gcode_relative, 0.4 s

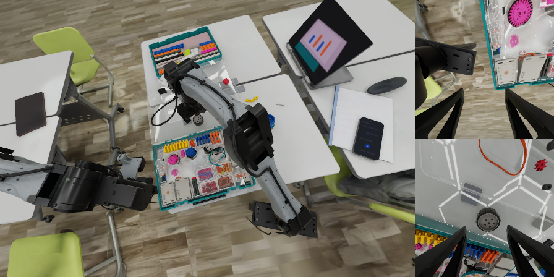R 325 65 71, 4 5 -100, 76 -66 0, 67. L 0 172 114, 0 1 -100, 25 -97 -1, 70. Camera 32 -94 618, 34 15 -93, 18 -98 -10

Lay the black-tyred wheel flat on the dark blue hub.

T1 G91 G1 X8.4 Y-10.8 Z-10.6 A0.1 B-0.1 C-1.2 S67.5
T2 G91 G1 X0.0 Y0.0 Z0.0 A0.0 B0.0 C0.0 S69.0
